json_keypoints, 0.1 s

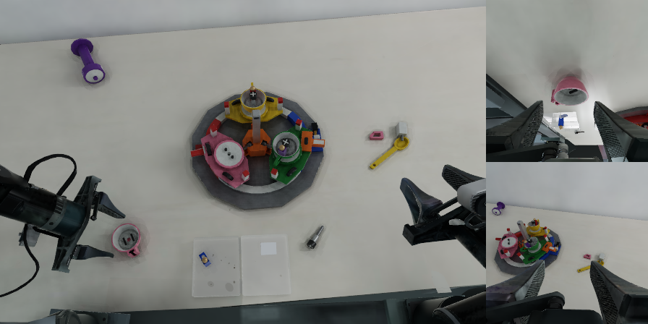R 183 -255 223, 87 24 -43, 26 -97 -2, 62. L 174 263 62, -10 -49 -87, 98 -19 -1, 69. Camera 2 0 695, 43 2 -90, -4 -100 -4
{"right": {"points": [78.2, -284.5, 274.1, 172.2, -215.9, 223.8, 193.5, -294.9, 222.3]}, "left": {"points": [186.1, 321.8, 165.6, 217.8, 254.9, 61.2, 130.1, 271.7, 61.9]}}

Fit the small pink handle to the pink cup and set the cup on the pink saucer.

{"right": {"points": [78.1, -284.6, 273.9, 172.3, -216.6, 223.6, 193.2, -294.6, 222.1]}, "left": {"points": [186.6, 315.5, 152.4, 220.6, 249.1, 48.1, 131.6, 265.7, 47.8]}}
